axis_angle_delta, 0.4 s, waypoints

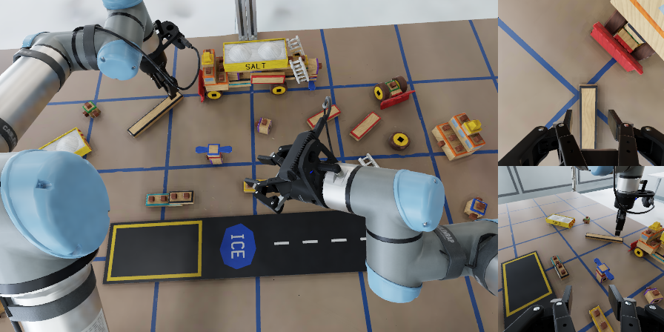R 440 -17 216, 41 71 -57, 87 -50 0, 51. L 770 237 61, 0 0 -100, -72 -69 0, 53. Camera 197 -27 807, 40 4 -92, -3 -100 -6

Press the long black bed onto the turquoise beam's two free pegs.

right position: 0.0 0.0 0.0; gripper: 5.0
left position: -0.1 0.0 -4.5; gripper: 5.3
